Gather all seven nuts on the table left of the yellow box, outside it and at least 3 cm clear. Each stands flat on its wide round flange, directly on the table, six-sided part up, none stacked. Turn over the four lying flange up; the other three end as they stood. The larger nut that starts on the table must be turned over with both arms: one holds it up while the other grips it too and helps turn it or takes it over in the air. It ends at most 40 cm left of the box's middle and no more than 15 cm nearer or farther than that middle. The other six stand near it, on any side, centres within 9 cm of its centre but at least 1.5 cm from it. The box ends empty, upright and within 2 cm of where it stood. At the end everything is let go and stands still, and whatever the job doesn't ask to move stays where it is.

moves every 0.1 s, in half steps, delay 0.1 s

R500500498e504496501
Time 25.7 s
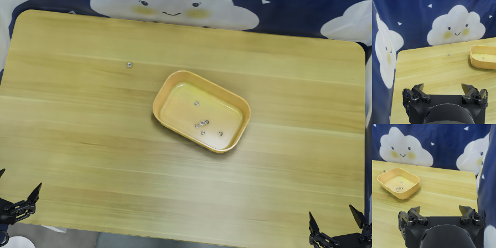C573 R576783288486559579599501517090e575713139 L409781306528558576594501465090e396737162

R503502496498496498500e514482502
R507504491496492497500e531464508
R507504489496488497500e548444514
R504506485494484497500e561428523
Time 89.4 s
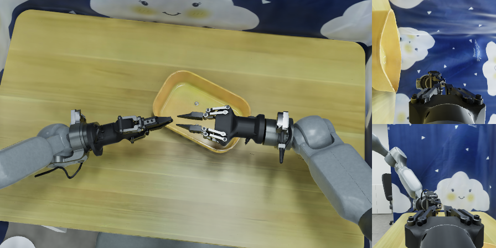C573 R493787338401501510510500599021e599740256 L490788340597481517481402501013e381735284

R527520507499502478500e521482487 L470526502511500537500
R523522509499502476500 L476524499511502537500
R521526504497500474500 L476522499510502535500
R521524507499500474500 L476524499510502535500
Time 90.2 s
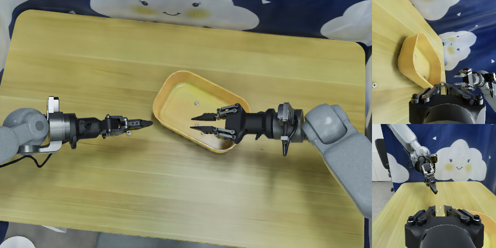C573 R502799340407535510511500599021e606731256 L477801342593532517535407488013e367718279

R521524507499500474500 L477524497510502535500
R519522506499500476500 L478522499510502535500
R519524506499500476500 L475526497509502537500
R521524505499500474500 L476524499509502537500
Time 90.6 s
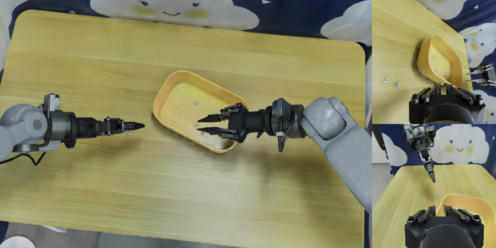C573 R506805340415552509511501599021e607727257 L471807342581555520559421481013e363712278

R519524506497500474500 L476524499509502537500
R519522508499500476500 L476524499511502537500
R517524508499500476500 L478524499511502537500
R515524504499500474500 L477524497509502537500
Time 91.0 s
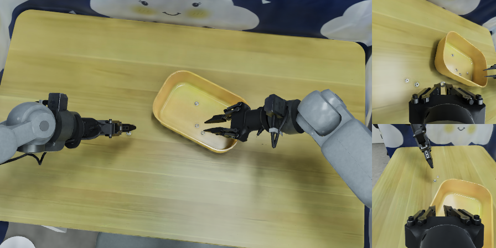C573 R511811341426566508511501599021e607724259 L465813343562574524578442477013e363708279

R513524506499500474500 L480524498508504535500
R513522506499498476500 L480524498510504535500
R513524506497498476500 L478528499511502537500
R513524504497500476500 L480526498509502537500
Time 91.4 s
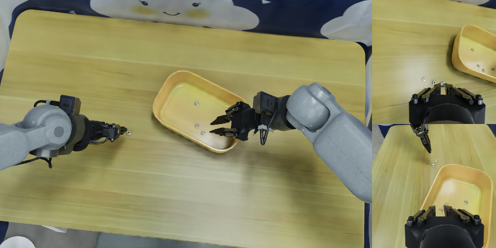C573 R515816342439579507512501599021e605722263 L458819343540587529591467473013e366707282

R513524504499500476500 L480526498509504537500
R515526506499498474500 L478528501509502537500
R513522504497498476500 L486532498507502525500e527524521
R509518505498498482500 L496532497504502514500e520526512
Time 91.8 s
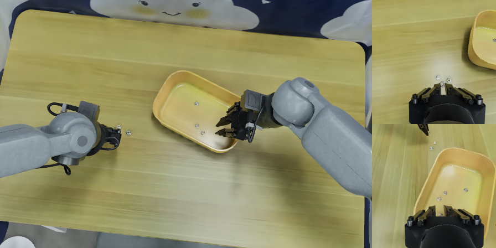C573 R519822342454589505512501599021e603721268 L453824344517592535595493471013e371709288

R509516505500500484500 L492532497501500510500
R506510503499500490500 L498516502501500506500
R502506504499498492500 L498516500
R509508505499500490500 L498518498
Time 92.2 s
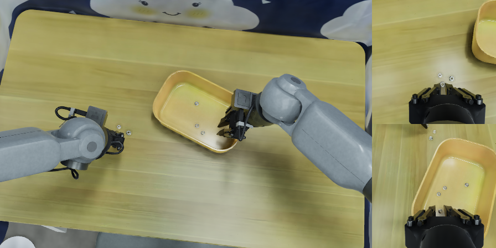C573 R520825343463593504511501599021e600720272 L453829344512593536596499471013e374712290

R506510503501500490500 L500518496
R506508503501500492500 L500516498
R506508503499500492500e490482517 L502514500
R502504504e492480517 L500510500
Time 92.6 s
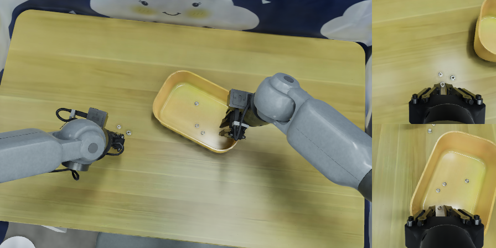C573 R522827343468595503512501599021e598719274 L452832343511593536596500471013e375713290

R507504507501500494500 L500508500
R509508507501500492500 L500510500
R506506503499500494500 L502508498500500500514
L502504498500500500509
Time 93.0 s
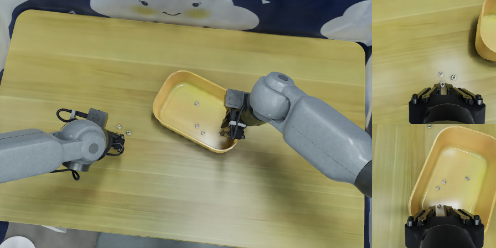C573 R522828343472596503511501599021e597717276 L452833344511593536596500471014e376714291

R502500504 L502502498500502500506
hold
hold
hold
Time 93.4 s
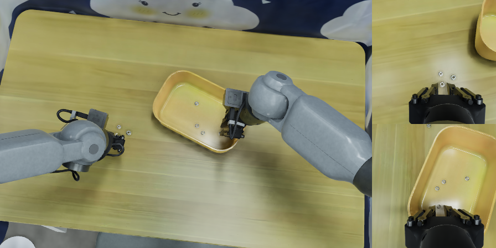C573 R523828344473596502511501599021e596717277 L452833343512593536596500471022e376714291

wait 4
R500508498 L500486500
R500514498 L500476500
R498516498 L499474504
R498516496 L500476504
R498514498 L498480502
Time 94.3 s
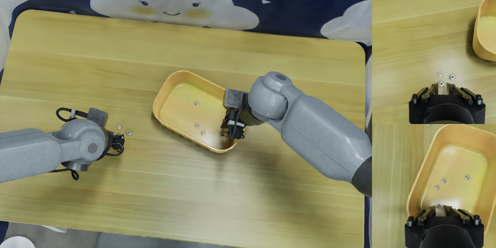C573 R523830344473596502512501599021e595718277 L452830343512593536595500470022e375712290

R500514498e497492506 L500480502
R500514498e497490508 L498484502
R502510500 L500484504
R500506502 L499486504
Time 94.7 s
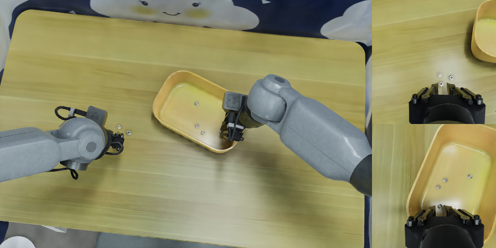C573 R523832343473596502512501599021e595717278 L453827343512593536595500470022e374711290

R498506502 L499490504
R498508500 L498496502
R498508498
R498506498e499492504 L498496502
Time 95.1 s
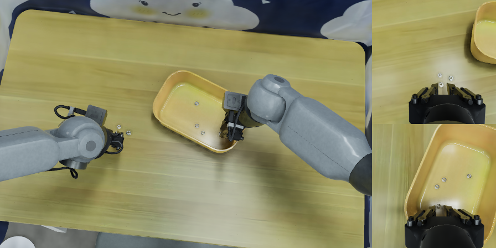C573 R523833344473596503512501599021e594717278 L453826343512593536595500470022e373711290

R498504498502500500487e499492504
R500500502502500498487
R500500498500500500491
hold
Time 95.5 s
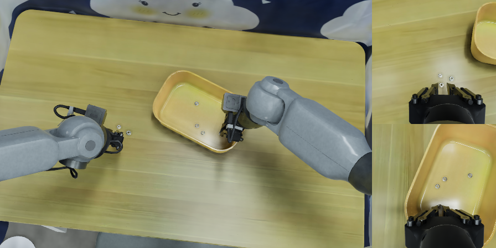C573 R523834343474596503512500599010e594716279 L452826343512593536595500470022e373710290

hold
hold
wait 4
R500490500 L504498500500500496500
R498480500 L506494499499498490500
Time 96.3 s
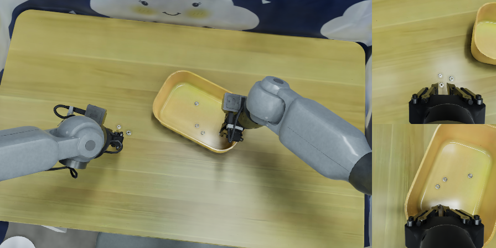C573 R522834343473596503512500599010e594716278 L453826343512593536595499470022e373710289

R494464501501500506500 L512486499495498478500
R490454501501500512500 L518480498492500471500
R488456501504500518500 L516476498492500467500
R486462500505500524500e527484476 L518474502492498465500
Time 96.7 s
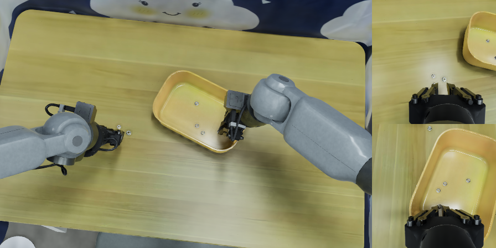C573 R521827343468595503512500599010e597714276 L456822342528591532594481471022e368709285

R486468498503500526500e527490476 L514476502492498467500
R492472497503500524500 L516478500492498467500
R486470498503502526500 L516480498490498465500
R485472494501502526500 L514480498490498465500
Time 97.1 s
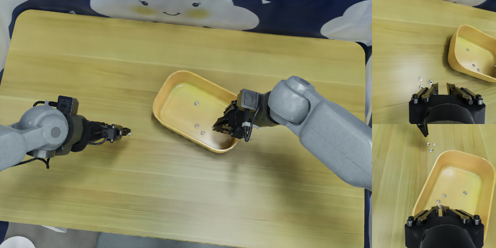C573 R516820343451587506511499599010e602713272 L461817342550582527586456473022e364708279

R485472494501500524500 L512480501492498467500
R485472494501500524500 L512480501492498467500
R487472496501502526500 L514482498490498465500
R487474496501502526500 L514482498490498465500
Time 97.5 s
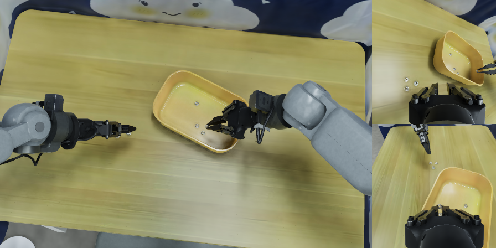C573 R512814342435576507511500599010e605715267 L466811342570568522571434477022e362709276

R487476496503500524500 L514482500490498467500
R483476494503500526500 L516480500490500467500
R481476494501500526500 L518480500492500465500
R483478494501500524500 L516482500492498465500
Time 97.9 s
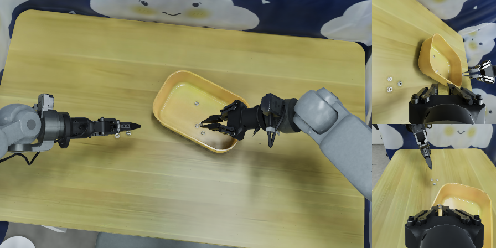C573 R507807342422562509511499599010e607718263 L470805341585549518551416482022e363713276

R481476496501502526500 L516484498490498465500
R481476494501502526500 L516482498490498465500
R483480492501500524500 L516484498490498467500
R481478494503500524500 L518484498490500467500
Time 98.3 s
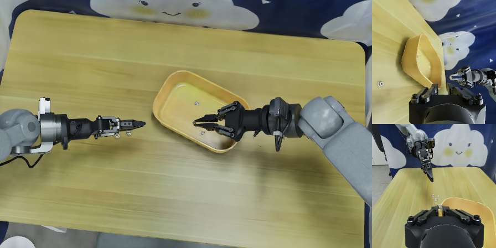C573 R503801341412546510512500599010e607722261 L474800341595525517528405488022e366719278

R477478495503500526500 L520482500492500465500
R475478493501498526500 L518484500492498467500
R475478493501498526500 L516484498490498467500
R475476495501500526500 L518482498490500465500
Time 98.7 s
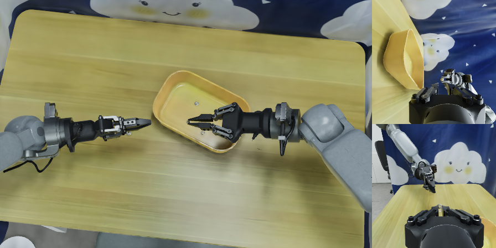C573 R499796340405529511511500599010e606726260 L478794341599501516502400495022e372727281

R475478493501500526500 L520482498490500467500
R475478493501500526500 L520486498490498469500
R479484495502500520500 L520490498496498480500
R483490494502498514500 L522498495497500490500
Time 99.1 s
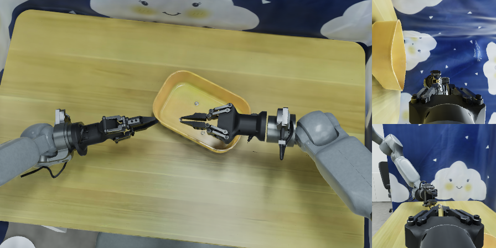C573 R494790340401511512512500599010e603732260 L482790340596480517479402501022e379736282

R487492496501498512500e485530492 L514494500
R490492499501500510500e487530490 L514496498500500496500
R490494497499500508500 L512496497500500496500
R492496497 L516498496
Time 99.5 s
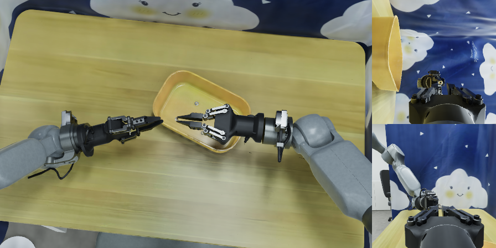C573 R492788339401503512512500599010e600737259 L485788340596476517476403501022e381737282

R492496499501500506500 L514498496
R494494499501500506500e491520491 L516498496
R494500497 L510500497
R496500499 L506500497
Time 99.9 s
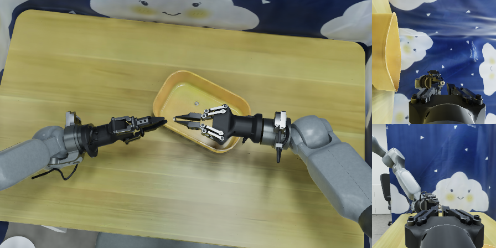C573 R491787339401500512512500599010e599739258 L487788340595476518475403502022e382738283

R498502496
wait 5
L506498499
L510496501
L516494500
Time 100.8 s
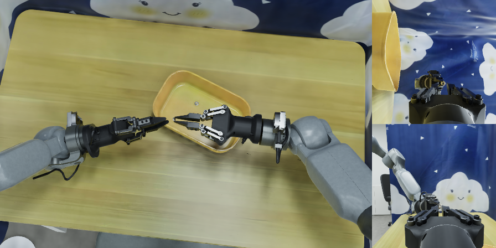C573 R491787339401499512512500599010e599740258 L488788340595476518475403502022e382738283

L518492502
L516490502
L514492500
L512494501
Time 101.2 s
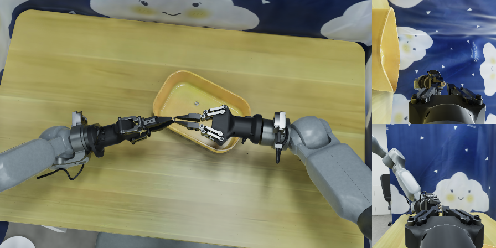C573 R491787339401499512512500599010e599740258 L491787340595476518475403502022e383738283

L512494499
L510494501
L510494501
L506496501
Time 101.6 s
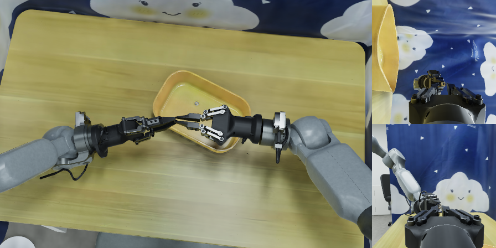C573 R491787339401499512512500599010e599740258 L493786339595476518475403502022e383738284

L502496500e505494509
L500498502500500500486e503494510
L500498500500502500486
L500498500500502500491
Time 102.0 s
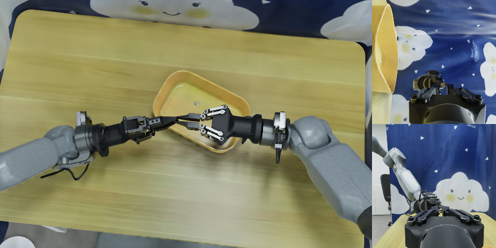C573 R491787339401499512512500599010e599740258 L494786340595475518475403502014e384738285

hold
hold
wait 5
R500500500500500500504
hold
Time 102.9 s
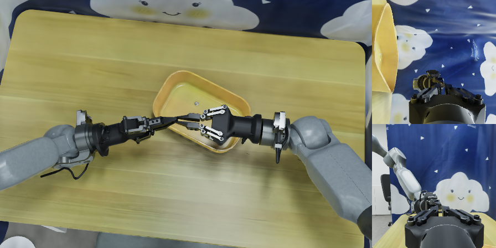C573 R491787339401499511511500599011e599740258 L494786340595475517475403502011e384737285

hold
hold
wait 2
R502500500500500500508 L498502500
R504498500500500500508 L496504499
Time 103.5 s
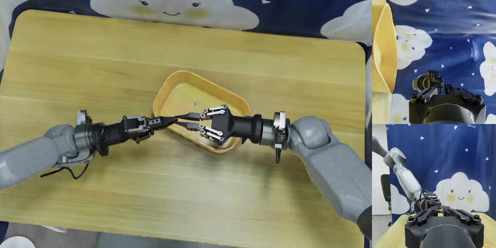C573 R491787339401499511511500599015e599740258 L494785340595475517475403502011e384737285

R514498500500500498505 L484510500501500506500
R526498499 L474516499503500512500
R527506505501500490500e511496489 L466524500507500523500
R521514509500500484500e509492493 L468526500508500531500
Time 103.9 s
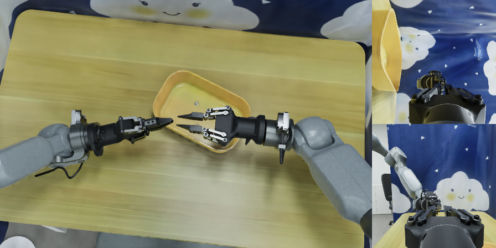C573 R494788338401502511511501599021e600739257 L490788340597481516481402500011e381735284

R514516512500500482500 L469524498508500535500
R511522511500498480500 L471524495511500537500
R510522513499498478500 L473522493511502537500
R510522513499500478500 L473522493509502537500
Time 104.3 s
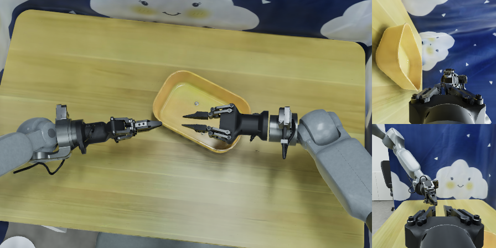C573 R496793340402515510510500599021e601737257 L484795340598507516508400494010e372726282

R509520511501498478500 L473522495510500535500
R509522511499498478500 L475522495510500535500
R510522513499498478500 L475524493509502537500
R509522511499498478500 L475520495511502537500
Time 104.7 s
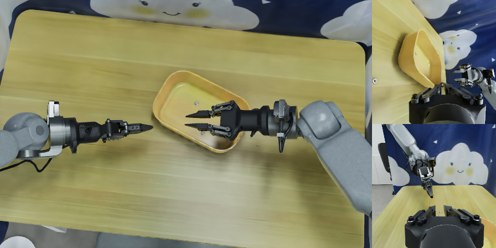C573 R498798342405531508509500600021e603733259 L478802339593533517535407488010e366717279

R510522513501498478500 L473522495510502535500
R508522513502498480500 L475524493508502535500
R507522511500498480500 L473524493509500537500
R503522510499498478500 L475520495511502537500
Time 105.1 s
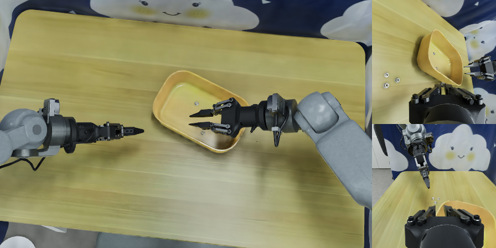C573 R501804343411546507508500600021e603730262 L471808339581556520559421482010e363711277

R503522512499498478500 L475522493510502535500
R503520512500498480500 L475524495510502535500
R503522512502498480500 L473526493509502537500
R503522510501498478500 L475522493509502537500
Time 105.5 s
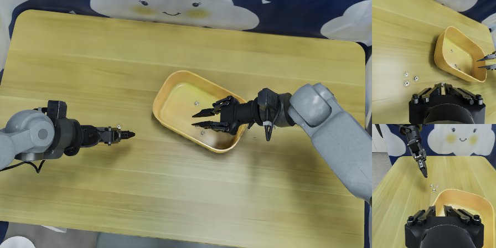C573 R503810345419559506507500600021e602727265 L464814338562574524578442476010e362708277

R501522508499498478500 L479522493510502535500e507506507
R499522508500496480500 L479524493510502535500e509512511
R499524508500496480500 L479526493508502535500
R501526510499498478500 L481524492508502535500
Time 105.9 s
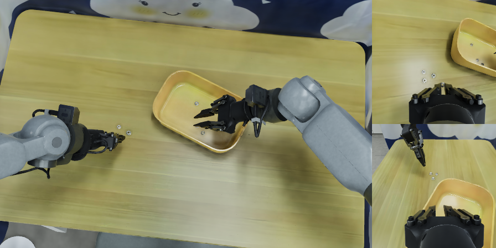C573 R504816346429571504505500600021e599725269 L458819338540587529591467473010e363708279

R501526512499498478500 L477526495509502537500
R499524510499498478500 L477528493508502535500
R499522510500498480500 L485532496507502525500
R499518508502498484500 L491532495504500516500
